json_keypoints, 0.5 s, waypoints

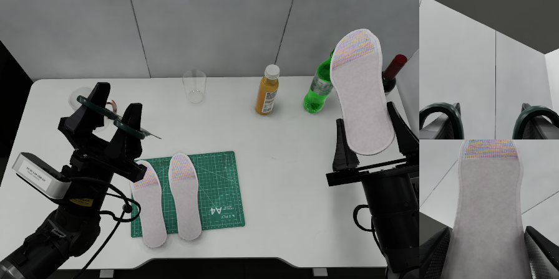R 251 -196 473, 93 21 29, 4 75 -66, 60. L 253 143 511, 62 -40 67, -56 -83 2, 49. Camera 21 17 855, 46 1 -89, 1 -100 -1
{"right": {"points": [138.8, -220.3, 437.8, 249.1, -225.2, 499.4, 252.6, -165.8, 446.5]}, "left": {"points": [178.8, 191.5, 430.3, 234.2, 114.3, 511.4, 272.8, 171.7, 510.1]}}

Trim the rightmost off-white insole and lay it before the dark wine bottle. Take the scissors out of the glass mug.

{"right": {"points": [137.9, -218.7, 437.3, 243.6, -187.5, 488.6, 256.7, -199.1, 453.8]}, "left": {"points": [190.9, 187.0, 418.4, 263.5, 126.4, 493.4, 277.3, 147.7, 492.9]}}
